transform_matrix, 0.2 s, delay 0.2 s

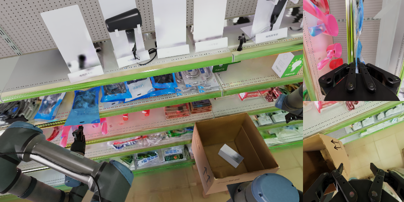R 376 -788 -129, 8 -3 -100, -34 -94 0, 87. L 508 480 15, 100 2 -9, 9 0 100, 7. Camera -84 46 914, 62 0 -79, -13 -99 -10
right matrix: 0.938 -0.337 0.078 0.376 -0.336 -0.941 -0.030 -0.788 0.084 0.002 -0.996 -0.129; gripper: 0.087
left matrix: -0.025 0.094 0.995 0.508 1.000 0.003 0.024 0.480 0.000 0.996 -0.094 0.015; gripper: 0.007

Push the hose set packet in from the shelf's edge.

right matrix: 0.938 -0.338 0.077 0.376 -0.337 -0.941 -0.030 -0.788 0.083 0.002 -0.997 -0.129
left matrix: 0.020 0.112 0.994 0.522 1.000 -0.004 -0.020 0.480 0.002 0.994 -0.112 0.015; gripper: 0.000
